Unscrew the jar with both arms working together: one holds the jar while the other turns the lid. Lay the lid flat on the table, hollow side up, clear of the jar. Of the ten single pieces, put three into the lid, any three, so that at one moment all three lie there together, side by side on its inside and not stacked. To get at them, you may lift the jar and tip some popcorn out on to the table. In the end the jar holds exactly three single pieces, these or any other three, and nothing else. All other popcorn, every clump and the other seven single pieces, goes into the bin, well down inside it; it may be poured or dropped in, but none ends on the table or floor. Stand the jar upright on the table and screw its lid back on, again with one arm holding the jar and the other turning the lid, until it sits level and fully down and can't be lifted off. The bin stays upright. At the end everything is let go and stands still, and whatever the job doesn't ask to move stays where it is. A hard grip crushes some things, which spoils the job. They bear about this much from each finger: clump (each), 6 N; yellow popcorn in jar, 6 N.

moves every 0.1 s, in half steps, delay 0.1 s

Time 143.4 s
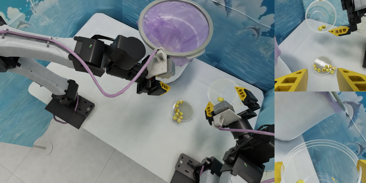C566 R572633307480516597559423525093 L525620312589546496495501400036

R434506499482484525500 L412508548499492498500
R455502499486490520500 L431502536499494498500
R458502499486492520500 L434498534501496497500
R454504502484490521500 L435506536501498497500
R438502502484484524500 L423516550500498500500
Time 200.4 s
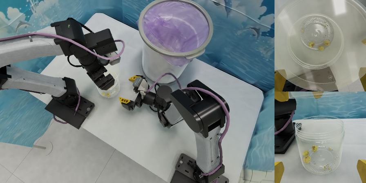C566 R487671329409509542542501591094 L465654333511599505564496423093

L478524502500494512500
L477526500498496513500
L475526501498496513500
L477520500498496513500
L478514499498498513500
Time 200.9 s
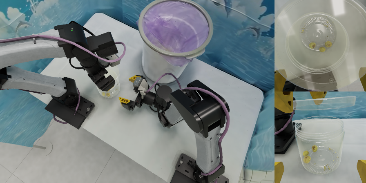C566 R487671329409509542542501591094 L465657333510599505565497424093

L478510499500498512500
L477508497499498510500
L477508497499498510500
L476508495497498511500
L477506497499498510500
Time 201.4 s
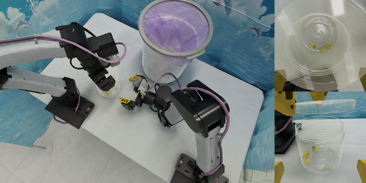C566 R487671329409509542542501591094 L465658333509599505566498425093

L482504497498498508500
L485502498500498507500
L490502499
L496500500
hold
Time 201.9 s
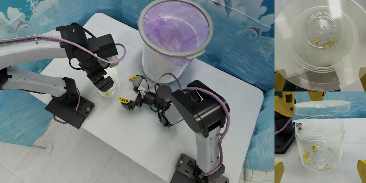C566 R487671329409509541542501591094 L462658333506600505566500425092

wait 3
R480520510 L502504499
R462538518501500502500 L502506499498500501500
R449550523 L501510497
R460552519 L503508498
R468536517499502503500 L503510498
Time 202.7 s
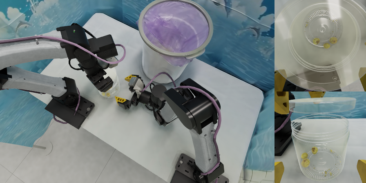C566 R481676331409509540540502591094 L462659333504600505567501426092

R469518518504504507500 L506510499497502499500
R466516520504502507500 L506512499
R475518513 L508508498
R480516510 L508510498
R485516509 L510510497499502498500
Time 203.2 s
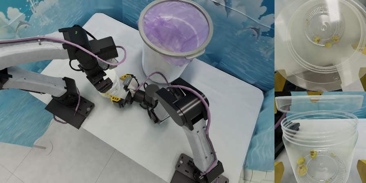C566 R476677334409506541541501591094 L461661333502600504567501426092

R480518510501502502500 L508512498
R479524508 L510508497
R480526510 L508506498
R480524510 L511502498
R486524508 L509502499
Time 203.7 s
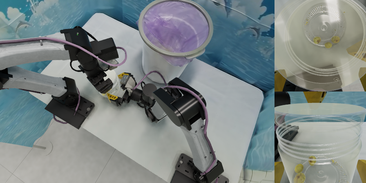C566 R473676336409503541541499591094 L461662333502600504567502426092

R491528505 L509502499
R494532501493502497500 L508502498
R496532500493502497500 L508502498
R496530500493502497500 L505502497
R496530500493500497500 L505500497
